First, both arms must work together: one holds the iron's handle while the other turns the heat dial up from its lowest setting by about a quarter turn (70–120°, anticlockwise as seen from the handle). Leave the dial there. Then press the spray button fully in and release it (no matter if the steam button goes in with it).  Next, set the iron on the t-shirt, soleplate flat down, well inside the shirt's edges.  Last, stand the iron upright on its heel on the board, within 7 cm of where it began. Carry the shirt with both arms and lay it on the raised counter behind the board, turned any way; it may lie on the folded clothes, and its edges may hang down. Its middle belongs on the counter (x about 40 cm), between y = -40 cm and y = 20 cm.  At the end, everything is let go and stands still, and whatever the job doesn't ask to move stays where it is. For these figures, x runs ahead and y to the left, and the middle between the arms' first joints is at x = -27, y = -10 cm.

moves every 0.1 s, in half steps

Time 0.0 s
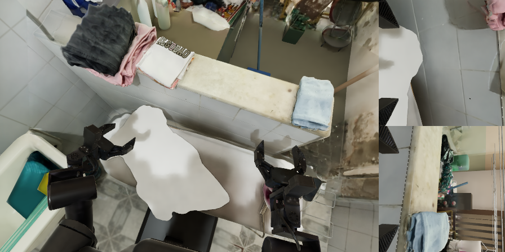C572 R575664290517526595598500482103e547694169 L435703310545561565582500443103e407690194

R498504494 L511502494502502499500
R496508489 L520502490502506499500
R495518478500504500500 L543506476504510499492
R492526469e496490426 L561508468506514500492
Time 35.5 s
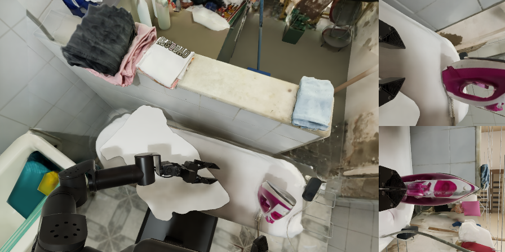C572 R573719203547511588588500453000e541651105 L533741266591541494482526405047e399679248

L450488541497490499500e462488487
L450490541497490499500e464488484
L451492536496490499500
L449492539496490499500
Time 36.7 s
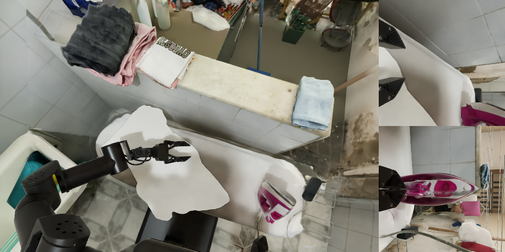C572 R573719203547511588588500453000e541651105 L500740294589544511504517401047e381668245

L450494541496490499500
L449494543496490501500
L451492543498490501500
R494504508498500501514 L451490543497490499500
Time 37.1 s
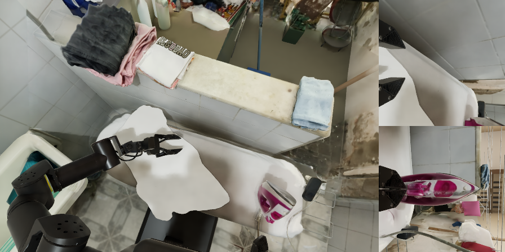C572 R573720204547511588588500453001e541651105 L489739303587545517512514402047e378665245

R488506516494502502506 L448494542496490499500
R487504519495502504500 L450494541496490501500
R475510529492502507500 L452492542498490501500
R466518540486502509500 L449492543498490501500e491496492
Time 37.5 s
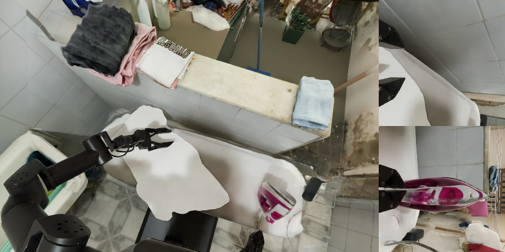C572 R569723209547518586588500452003e540651105 L477739313585547522519511403047e376662245

R464514545487502511500 L451494543496490499500e493498492
R464514545487502511507 L449496539496490499500
R461516548487502511507 L446498536496490501500
R463512547487502511505e502512506 L447496538498490501500
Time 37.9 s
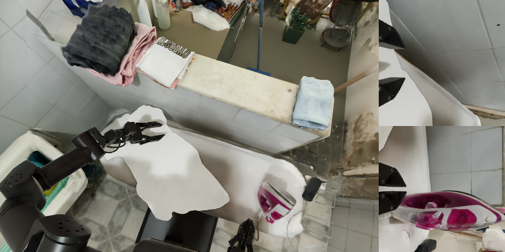C572 R562727218547532583587500451007e537651105 L466740321583549527527508404047e374660244

R466512551487502511508e505518509 L445498532498492501500
R462516554487502511507 L443500531497490499500
R466516551487504511505 L444502528497490499500
R466516553487504511513 L443504526496492501500
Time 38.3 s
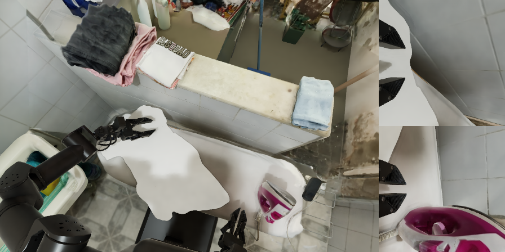C572 R555732228545545577586500449015e536656108 L453741327580551532534505406047e373659244

R467518554485502511512e502544527 L442502529496492501500
R469516554485502511509e508548531 L443500531498490501500e500506492
R467514556487502511514 L444500530500490500500e501510491
R466516557487504512512 L443506526497490499500
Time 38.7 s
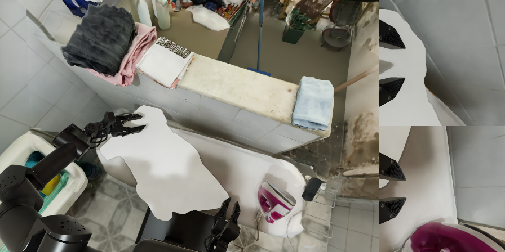C572 R548738237543559569585500447031e535666114 L440742333577553536540503409047e373660243

R469516556487504511509e497562551 L445504526496492499500
R473512553488502510514e509558556 L452500528497492499500
R476508550490500507512 L460496527499492498500
R481508540492502507508 L471498520
